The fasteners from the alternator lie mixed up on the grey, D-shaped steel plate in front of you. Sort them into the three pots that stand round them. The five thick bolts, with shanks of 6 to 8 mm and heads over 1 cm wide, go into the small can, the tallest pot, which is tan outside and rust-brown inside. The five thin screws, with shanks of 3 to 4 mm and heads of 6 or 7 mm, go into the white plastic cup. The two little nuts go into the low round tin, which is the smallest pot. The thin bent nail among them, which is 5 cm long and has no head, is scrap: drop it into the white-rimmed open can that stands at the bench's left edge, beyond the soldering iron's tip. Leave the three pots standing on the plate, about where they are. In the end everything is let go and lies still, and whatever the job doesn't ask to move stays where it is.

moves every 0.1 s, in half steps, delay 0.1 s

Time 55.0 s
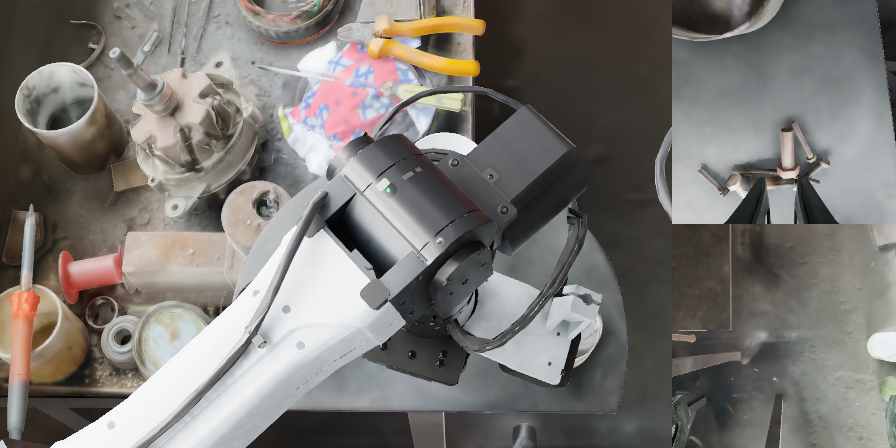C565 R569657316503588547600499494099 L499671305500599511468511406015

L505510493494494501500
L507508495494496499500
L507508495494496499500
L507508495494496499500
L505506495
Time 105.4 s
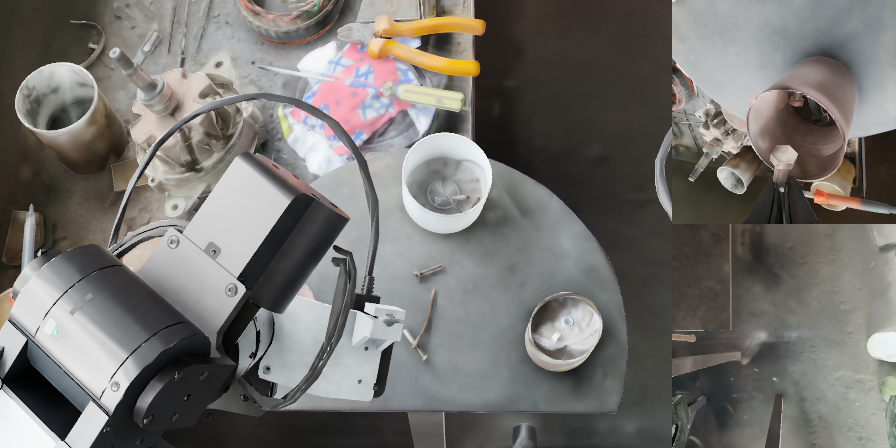C565 R569657316503588547600499494099 L468654304497591542475540412004

L505548519487514522500
L505544519487514520500
L506544517487516520500
L506544517487516520500
L506540515488512516500
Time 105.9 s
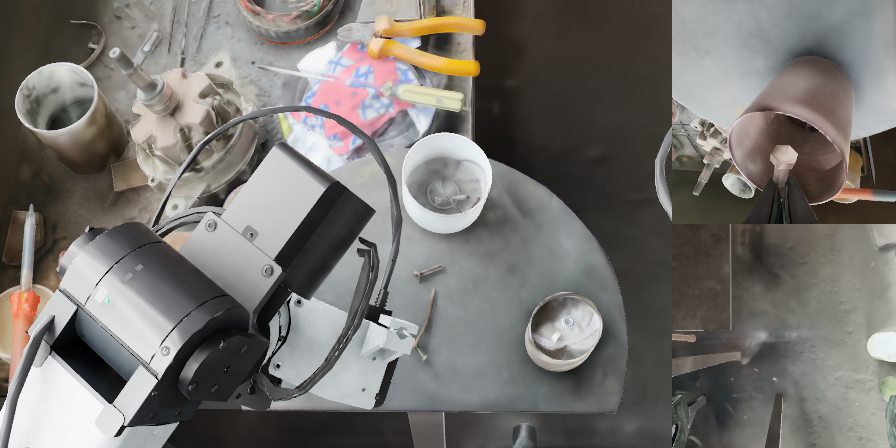C565 R569657316503588547600499494099 L469658305492592538463533413004

L506540515488512516500
L506540515487514518500
L504538515488512516500
L504534513490508513514
L503528510493504509506
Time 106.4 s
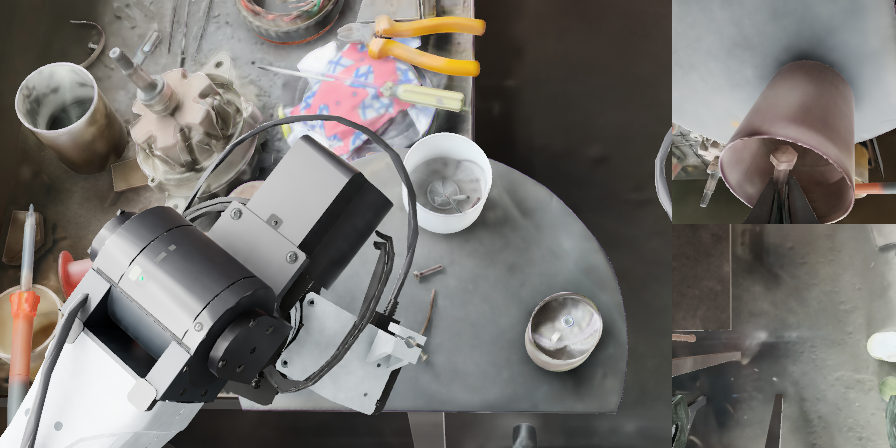C565 R569657316503588547600499494099 L469660306489593535456527415009

L503528510493502509500
L503526510493502507500
L503526510493500507500
L501522508493500507500
L501514504
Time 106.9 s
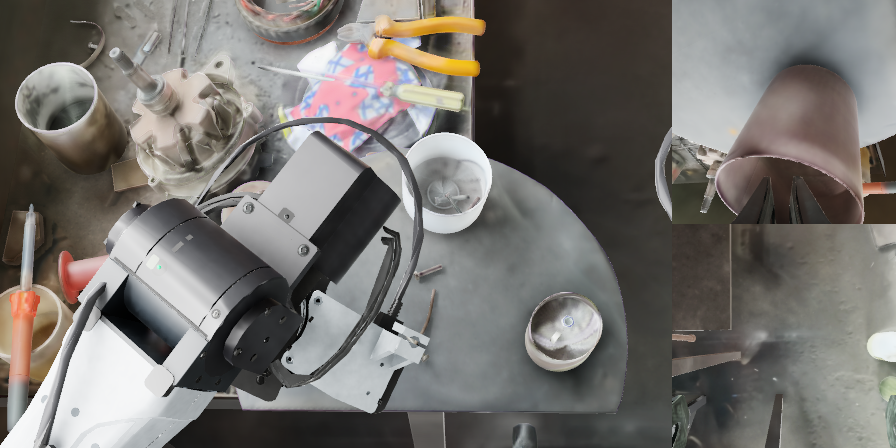C565 R569657316503588547600499494099 L470663307486593533454524414011

L500506502
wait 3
L500490498505492493500
L503480496510486485500
L504454488517474468500
L505428480525464453500
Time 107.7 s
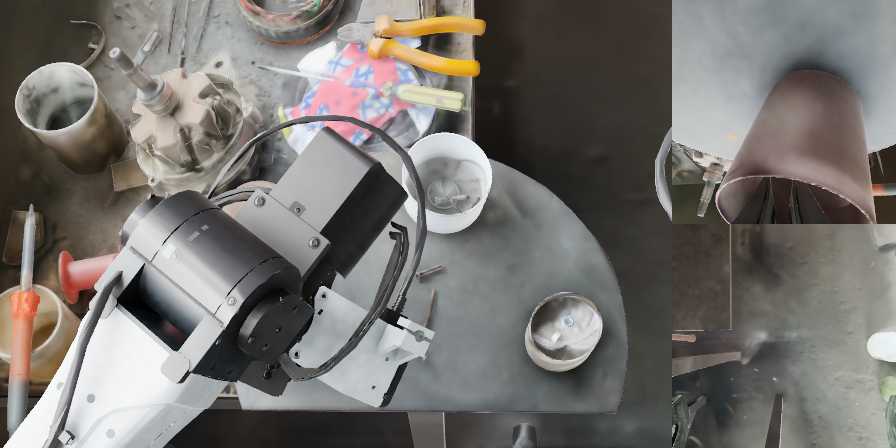C565 R569657316503588547600499494099 L470663308487593534458526413011

L534412485521460438500
L567408495514458429500
L599468514486458440506
L619526529460458450506
L617570532451458461500
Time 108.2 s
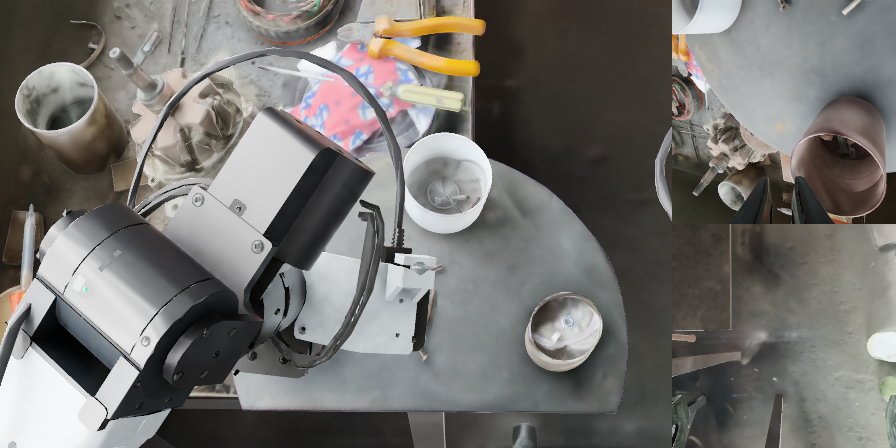C565 R569657316503588547600499494099 L479653311506593537492537408016

L603576526455456461500
L575556512467452459500
L552550503473450462500
L533546494476456468500
L523538493479460475500
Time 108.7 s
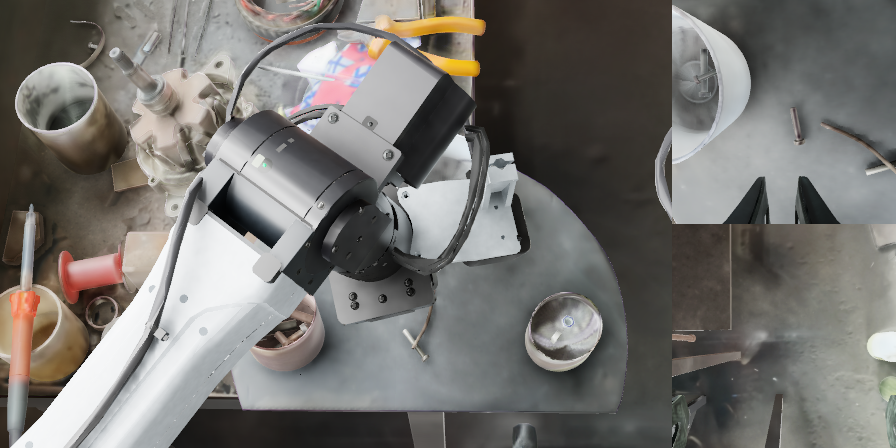C565 R569657316503588547600499494099 L493669317518596522523517404016

L516522490482472481500
L512508489488480484500
L509500491493488489500
L507496491495492491500
L505492491497496492500
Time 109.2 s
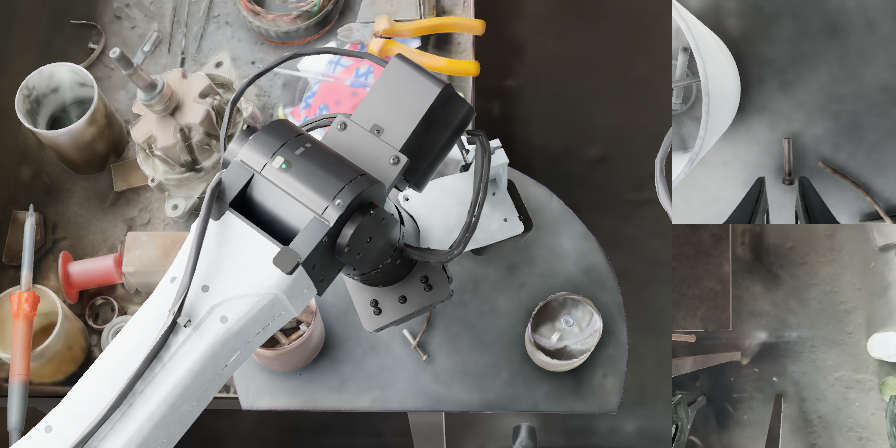C565 R569657316503588547600499494099 L494673317520596518535510407016

L505492493497498492500
L505492493497498492500
L505490493499498494500
L505490493499498494500
L503490494
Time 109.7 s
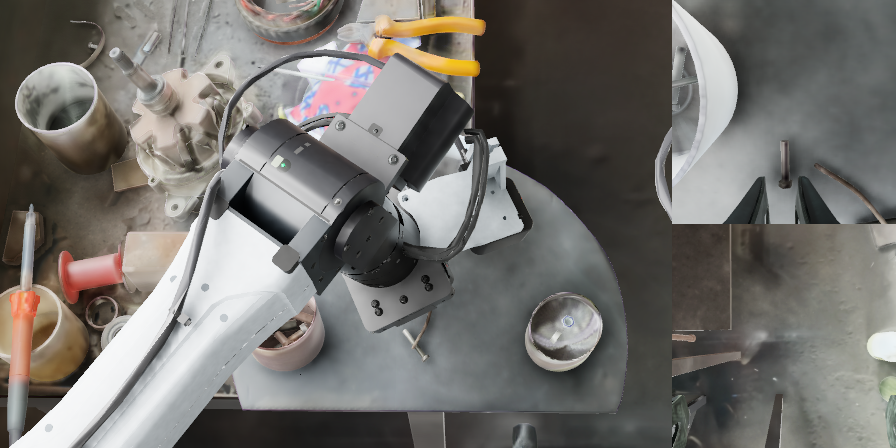C565 R569657316503588547600499494099 L495673317522596517536508407016

L503490494
L501492496
L500494498
hold
hold
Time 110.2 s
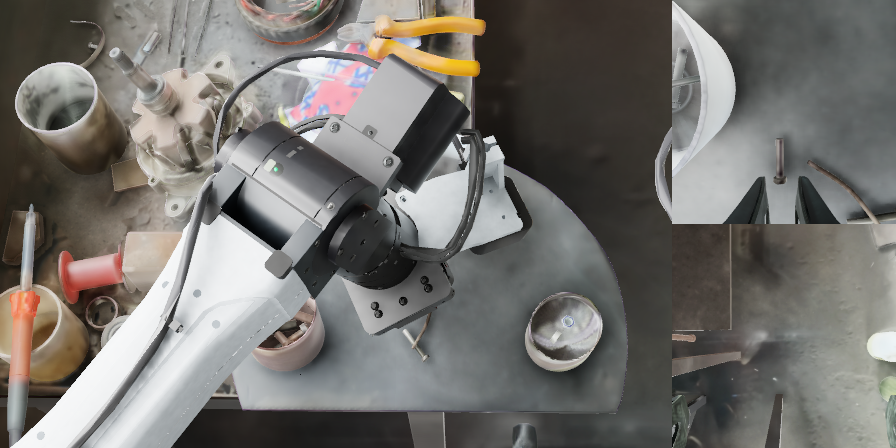C565 R569657316503588547600499494099 L495672316524596517537507407016

hold
L502504502
L504510503497502504500
L503516505497502504500
L503518505495502505500
L503520505495502505500
L505524507495502505500
L505524507495502505500
L505524507495502505500
L503524505495502505500
L503524505495502505500
L501520504495502505500
L502512502
L500504500
